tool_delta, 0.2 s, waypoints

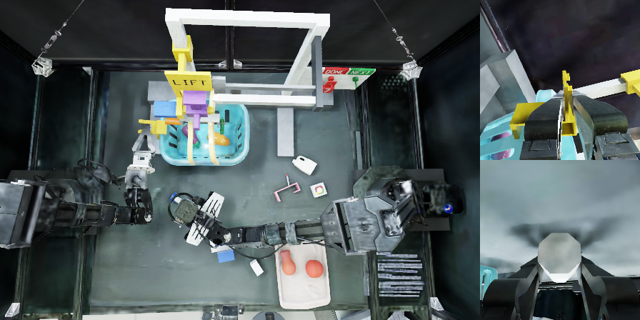R -120 876 -18, -62 70 36, -49 1 -87, 33. L -219 742 172, -1 0 100, 23 -97 0, 3. Camera 899, 3 99 14, 100 -3 0

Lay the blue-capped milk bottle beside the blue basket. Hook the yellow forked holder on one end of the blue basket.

R497505500499499500467 L501502501499501500497
